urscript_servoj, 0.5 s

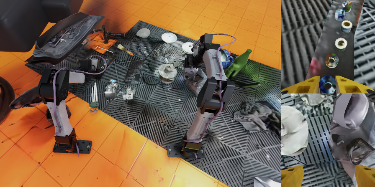R joints -8 111 107 -60 -3 -6, 466 -361 186, 44 0 -90, -1 -100 0, 59. L joints -4 117 63 13 1 1, 515 269 35, 77 -8 -64, -10 -100 0, 17. Camera -173 -49 848, 54 0 -84, 3 -100 2
servoj([-0.1334, 1.9434, 1.8694, -1.0442, -0.0556, -0.1085]) # right
rq_move(95) # right
servoj([-0.0719, 2.0360, 1.1078, 0.2332, 0.0187, 0.0153]) # left
rq_move(209) # left

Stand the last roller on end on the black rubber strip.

servoj([-0.1334, 1.9434, 1.8694, -1.0475, -0.0556, -0.1085]) # right
rq_move(93) # right
servoj([-0.0742, 2.0578, 1.0945, 0.2791, 0.0167, 0.0140]) # left
rq_move(225) # left
